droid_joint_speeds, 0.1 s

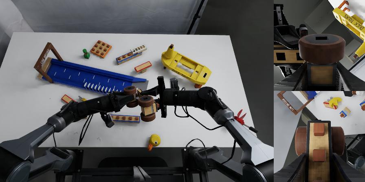R joints 33 75 -40 80 57 20, 218 -44 247, 15 92 -36, -70 -15 -70, 31. L joints -29 78 -29 60 -54 96, 229 16 225, 33 -94 -12, 64 31 -70, 31. Camera -6 2 851, 38 -2 -92, -1 -100 2

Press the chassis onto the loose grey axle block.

[0.00, 0.00, 0.00, 0.00, 0.00, 0.00, 1.00, 0.04, 0.00, 0.00, 0.08, -0.01, -0.04, 1.00]
